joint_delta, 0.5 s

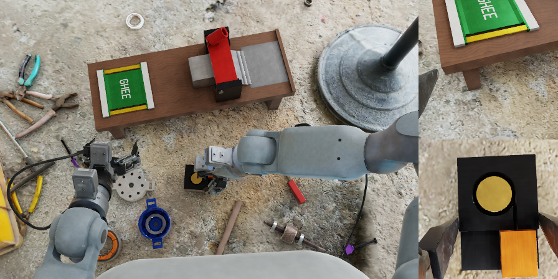R joints -5 62 -85 82 46 -25 -11, 345 5 57, 3 40 -92, 100 -9 -1, 70. L joints 93 -71 -26 -114 -17 28 -5, 414 221 221, 80 -9 -60, -12 -99 0, 101. Camera 104 7 1197, 29 -2 -96, -5 -100 0

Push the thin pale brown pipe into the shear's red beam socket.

R567500415490371643353475
